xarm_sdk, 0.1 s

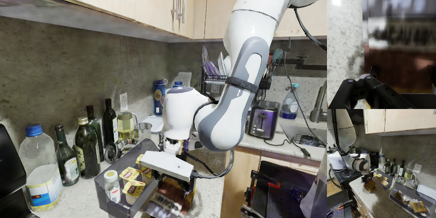R 422 185 54, 4 3 -100, 99 13 4, 78. Camera 200 578 487, 52 -80 -31, -84 -55 1
arm.set_servo_cartesian([421.5, 185.1, 54.1, 177.7, -1.3, 97.5])
arm.set_gripper_position(757)

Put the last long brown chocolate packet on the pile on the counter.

arm.set_servo_cartesian([418.5, 183.3, 32.2, 177.3, -0.6, 96.3])
arm.set_gripper_position(656)
